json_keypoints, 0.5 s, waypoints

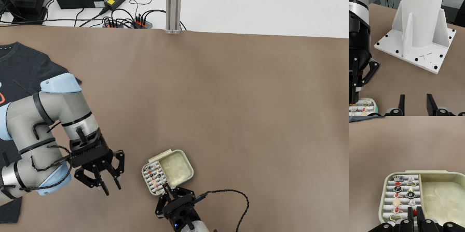R 305 -22 50, 70 39 -60, 49 -87 0, 9. L 287 127 163, -67 -36 -65, -47 88 1, 32. Camera 211 -28 844, 40 -1 -92, 3 -100 3
{"right": {"points": [220.8, -68.6, 122.1, 297.5, -9.5, 49.8, 311.6, -34.6, 49.8]}, "left": {"points": [367.5, 169.1, 240.9, 274.8, 149.4, 162.9, 299.3, 103.6, 162.6]}}

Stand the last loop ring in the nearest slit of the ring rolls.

{"right": {"points": [220.8, -68.3, 119.3, 299.1, -12.0, 47.0, 310.1, -31.7, 47.1]}, "left": {"points": [366.2, 169.4, 241.2, 274.6, 148.5, 162.3, 299.2, 103.6, 162.3]}}
